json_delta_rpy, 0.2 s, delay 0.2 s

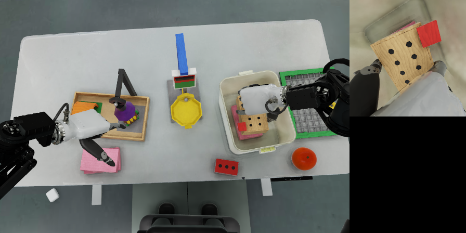R 437 -218 41, 12 -7 -99, 29 96 -3, 82, tips 53 70 228, 61 175 217, 11 109 168, -6 123 161, -22 138 155. L 298 211 133, -34 -35 -87, 94 -16 -30, 91, tips -67 62 229, -74 178 214, -16 105 170, 1 120 164, 17 134 159. Camera 160 -10 869, 29 5 -96, 1 -100 -5

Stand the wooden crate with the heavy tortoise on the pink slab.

{"right": {"position": {"x": 1.0, "y": 1.0, "z": -3.6}, "rotation": {"roll": 0.2, "pitch": 0.1, "yaw": 0.4}, "grip": 0.69}, "left": {"grip": 1.00}}
